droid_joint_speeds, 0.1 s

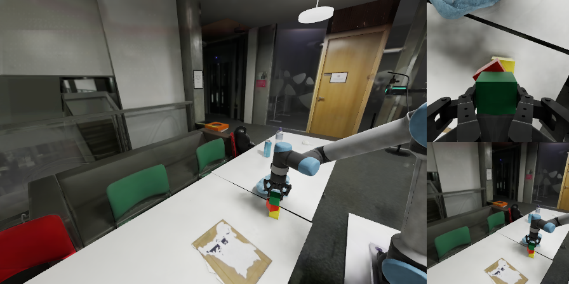R joints -199 -81 120 -130 -90 55, 488 -23 137, 0 0 -100, -96 -28 0, 47. Camera 289 706 720, 61 -71 -36, -76 -65 -2

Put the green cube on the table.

[0.01, -0.11, -0.09, 0.19, -0.01, 0.01, 0.92]
